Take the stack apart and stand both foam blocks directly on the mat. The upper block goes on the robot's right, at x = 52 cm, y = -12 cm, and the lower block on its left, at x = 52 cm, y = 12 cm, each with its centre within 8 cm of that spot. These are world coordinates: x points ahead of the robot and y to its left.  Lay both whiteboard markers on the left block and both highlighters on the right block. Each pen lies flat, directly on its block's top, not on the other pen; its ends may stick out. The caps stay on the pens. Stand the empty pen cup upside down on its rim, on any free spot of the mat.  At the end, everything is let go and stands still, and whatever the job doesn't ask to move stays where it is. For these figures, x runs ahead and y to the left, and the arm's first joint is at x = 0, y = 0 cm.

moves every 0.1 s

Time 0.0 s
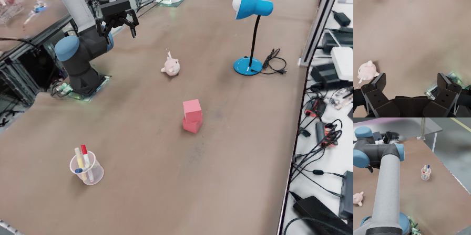C549 R434618446498600500410498457085

R514508490500502500500
R528515481500503500500
R550528465500506500500
R569538453500508500500
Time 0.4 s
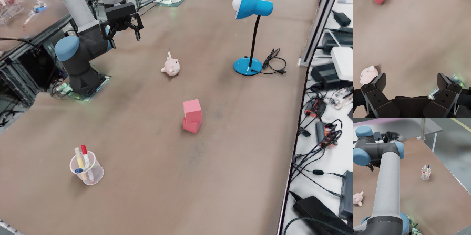C549 R440621441498600500409498460085

R580544445500509499500
R586548442500510499500
R588550440500510499500
R589551440500510499500
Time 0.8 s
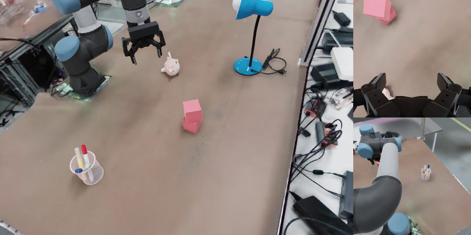C549 R460631427499600500406499467085

R589551440500510500500
R589551441501511500500
R586553443501510500500
R584554445501510499500
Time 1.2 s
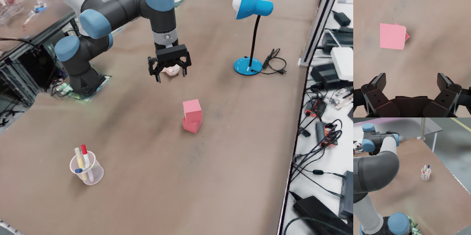C549 R481643412499600500403499476085

R567551456500508499500
R551548467500506500500
R530535481500503500500
R514523492
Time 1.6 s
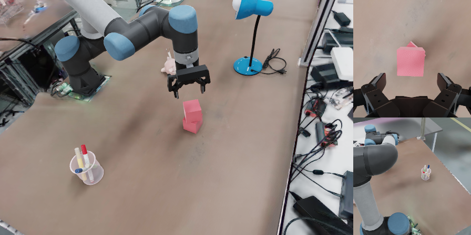C549 R494654402500600500402500481085

R505514498
R501508501
R500505502
R500504503
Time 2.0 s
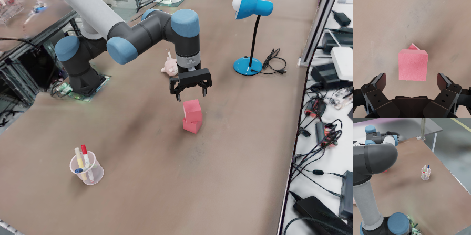C549 R495656402500600500402500481085

R499504503
R499503503
R499503502
hold
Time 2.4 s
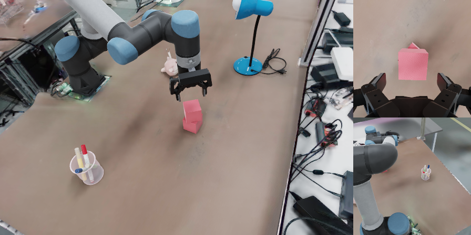C549 R495656402500600500402500481085

hold
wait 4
R500510497500501500500
R500520494500503500500
R499537492500504500500
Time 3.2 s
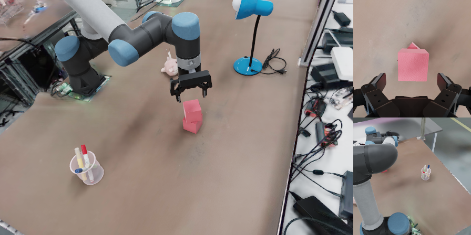C549 R495659402500600500402500482085

R499551491500504500500
R498549493
R498542496
R498527497
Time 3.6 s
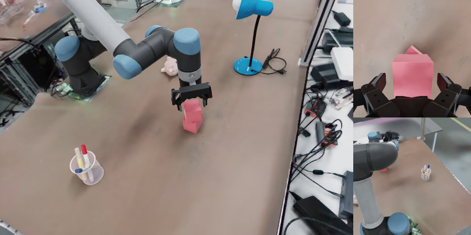C549 R495670401500600500401500484085

R499513498
R499505498500500500460
R499500498500500500460
R499498498500500500460
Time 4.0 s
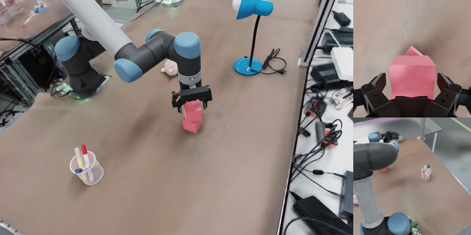C549 R495672401500600500401500484079

R499497498
R499498498500500500460
R499498498500500500460
R499497498500500500460
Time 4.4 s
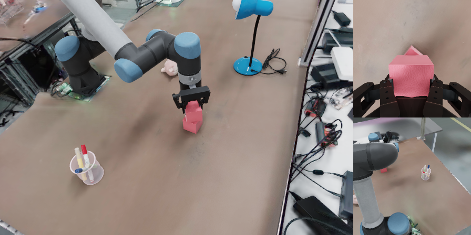C549 R495672401499600500401500484047

R499497498500500500460
R499497498500500500460
R500497498
R500498499
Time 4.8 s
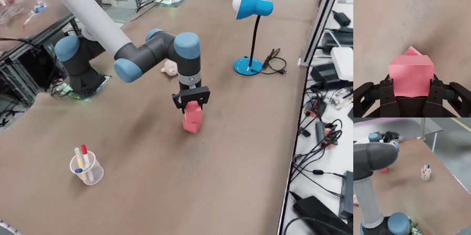C549 R494672401499600500401499484047

R500498499
hold
hold
R498487500500502500490
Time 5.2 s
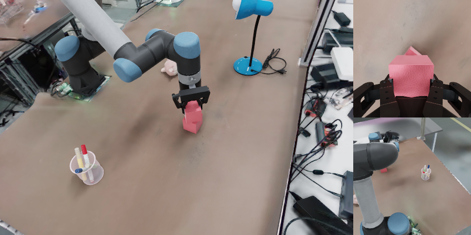C549 R494671400499600500401499484047

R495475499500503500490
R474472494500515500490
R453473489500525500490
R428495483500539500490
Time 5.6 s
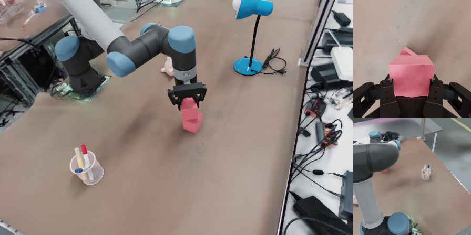C549 R489665399500600500400500494047

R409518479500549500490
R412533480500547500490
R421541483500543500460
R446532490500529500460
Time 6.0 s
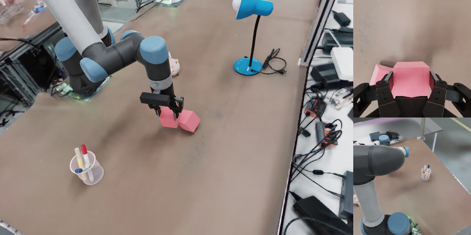C549 R469670394500600500405500532056

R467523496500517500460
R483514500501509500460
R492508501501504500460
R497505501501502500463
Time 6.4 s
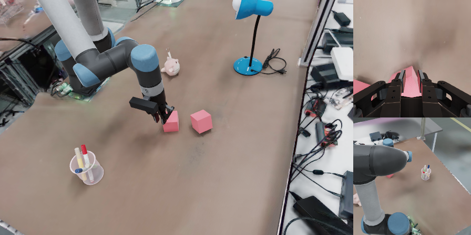C549 R463674393500600500409500542019

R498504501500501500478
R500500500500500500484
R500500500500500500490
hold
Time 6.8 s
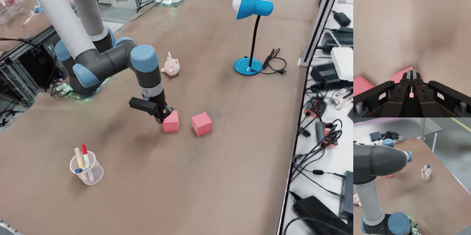C549 R463674393500600500409500542001

hold
hold
R508495509500488500500
R516490519500475500499
R524485528500463500540
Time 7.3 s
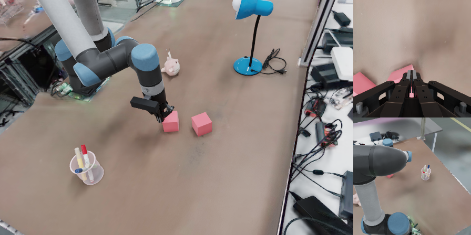C549 R464673394500600500406500535001

R530481535500455500540
R524485528500464500540
R517489519500476500540
R510494511500487500540
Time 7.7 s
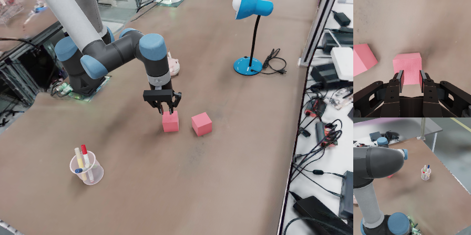C549 R470670401500600500400500505034

R505497506500494500540
R503498503500497500540
R502499502500498500540
R502499502500499500536
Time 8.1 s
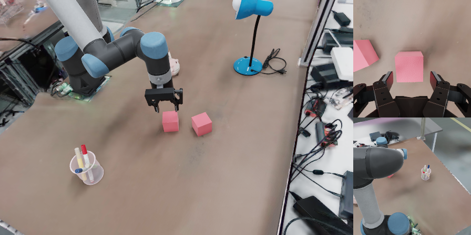C549 R470670402500600500400500502069

R502499501500499500523
R501499501500500500508
hold
hold
